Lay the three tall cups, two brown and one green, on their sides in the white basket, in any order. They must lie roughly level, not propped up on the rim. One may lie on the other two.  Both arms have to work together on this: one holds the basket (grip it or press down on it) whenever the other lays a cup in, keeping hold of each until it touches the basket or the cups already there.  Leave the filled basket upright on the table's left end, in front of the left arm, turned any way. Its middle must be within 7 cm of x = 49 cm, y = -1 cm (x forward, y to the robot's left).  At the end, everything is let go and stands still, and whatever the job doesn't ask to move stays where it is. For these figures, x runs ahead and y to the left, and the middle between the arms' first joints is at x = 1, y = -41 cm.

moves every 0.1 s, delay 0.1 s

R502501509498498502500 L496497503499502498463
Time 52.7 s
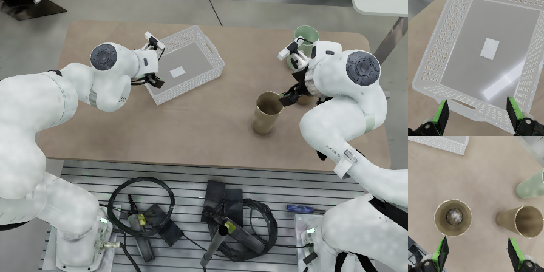C564 R567719397487588545573478564083e626662260 L458757432519586547580514442083e406646313

R504501518496496505500 L492495506497503496463
R506502531492493509500 L486490510496505494465
R506502537491491511500 L485485511496507494475
R512502544488489515500 L481484517496510494484
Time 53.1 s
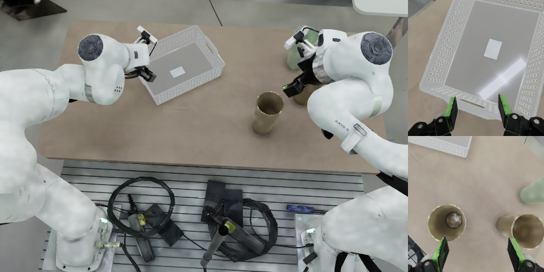C564 R570720408474590535569492572083e627655274 L452753436528586542577506436053e400646315

R517502548487487517500 L478484521497511494493
R527501549486484519500 L478491531498512494500
R532502548486483519500 L481499535498514494500
R542504540489481519500 L488507536498513495500
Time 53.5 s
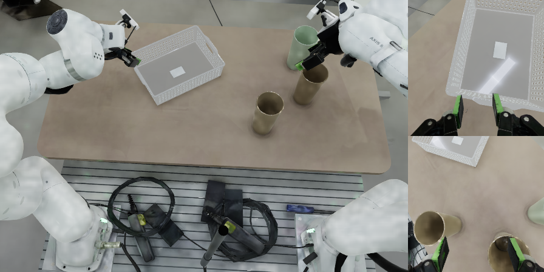C564 R581723427446584508550524583083e625649303 L442750447542585533564498424046e397647321

R547507534492480518500 L493509533499511495500
R528505519496488511500 L498506518500506497500
R528509514500486510500 L499506514500504497500
R535513508502480514500 L500507513500505497500
